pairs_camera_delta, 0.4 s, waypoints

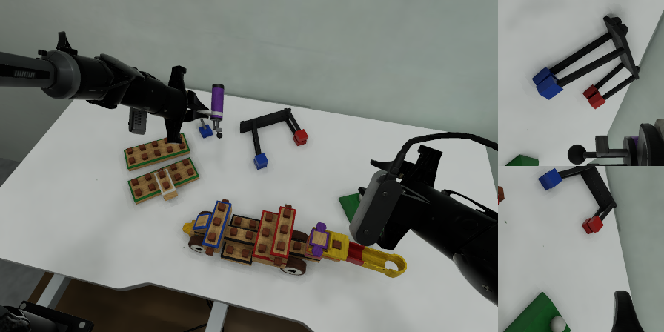R 190 20 471, -24 -33 91, 31 -92 -25, 40. L -100 -111 642, 53 6 85, 5 -100 4, 7. Camera 643, 0 -57 -82

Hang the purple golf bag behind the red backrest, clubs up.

R: position x=-35 y=-9 z=+13 rotation rx=+11.5 ry=-17.2 rz=-19.6 grip=-1 | L: position x=+64 y=+48 z=-48 rotation rx=-22.7 ry=+12.8 rz=-12.8 grip=-7
